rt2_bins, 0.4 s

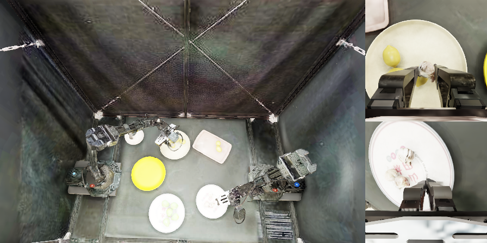R -104 -204 17, -16 36 -92, 35 -85 -40, 0. L 206 78 68, -29 -37 -88, -79 61 1, 22. Camera -233 1 1252, 45 1 -89, 3 -100 0

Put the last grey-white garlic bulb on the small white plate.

0 128 128 128 128 128 128 255 91 103 129 128 128 137 255
